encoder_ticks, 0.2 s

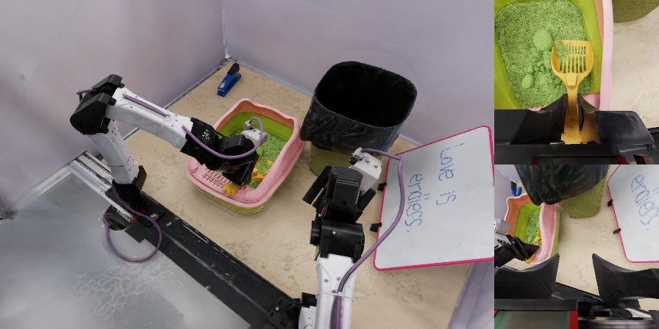R joints 26 40 50 -40 5 21, 222 -202 236, 81 29 -51, 17 -95 -27, 67. L joints -60 83 55 -30 -33 -47, 230 56 99, 67 -9 -73, -7 -100 6, 22. Camera -272 -337 938, 50 39 -78, 61 -79 0
2342,2499,2614,1595,2106,2284,67,1370,2997,2669,1704,1670,1512,22

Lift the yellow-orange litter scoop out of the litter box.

2385,2432,2520,1749,2114,2164,66,1371,2994,2693,1670,1668,1506,0
